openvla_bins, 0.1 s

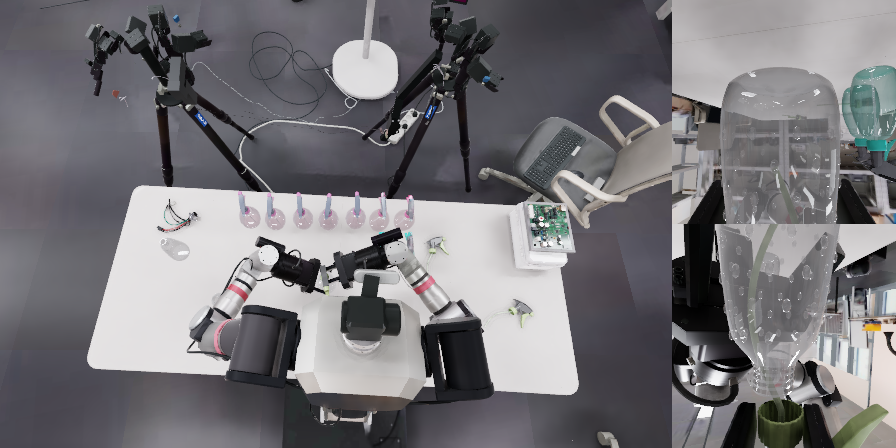R -33 168 1123, -92 35 18, 29 91 -29, 28. L -37 200 1230, 83 37 42, 25 -92 31, 65. Camera 1386, 0 -32 -95

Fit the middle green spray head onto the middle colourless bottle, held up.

127 128 129 128 128 128 0 128 128 128 128 128 128 70
